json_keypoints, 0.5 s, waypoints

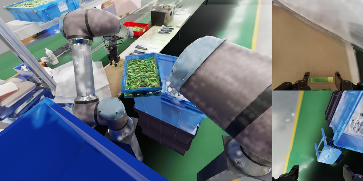R 373 -361 405, 45 2 -89, -1 100 2, 87. L 570 606 12, -36 12 -93, 32 95 0, 52. Camera -269 31 670, 62 30 -73, 29 -95 -14
{"right": {"points": [319.0, -363.9, 511.9, 374.1, -415.2, 404.1, 372.7, -307.7, 405.8]}, "left": {"points": [612.8, 592.0, 123.3, 581.3, 640.2, 12.0, 558.4, 571.7, 12.3]}}

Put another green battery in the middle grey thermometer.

{"right": {"points": [319.1, -363.9, 511.9, 374.2, -415.2, 404.1, 372.7, -307.7, 405.8]}, "left": {"points": [612.9, 592.0, 122.5, 575.1, 621.6, 11.3, 564.6, 590.4, 11.5]}}
